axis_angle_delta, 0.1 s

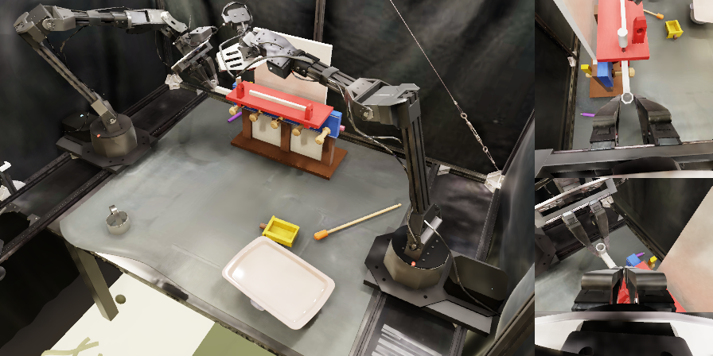R 186 120 305, 46 62 -64, 82 -57 3, 0. L 201 221 219, 2 -70 -72, -100 -1 -1, 19. Camera -682 -461 855, 64 36 -68, 49 -87 0

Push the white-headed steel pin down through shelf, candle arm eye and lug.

right position: 1.4 0.5 -1.6; rotation: -0.46 0.50 0.74 6.1
left position: 0.0 0.0 0.0; gripper: 0.0
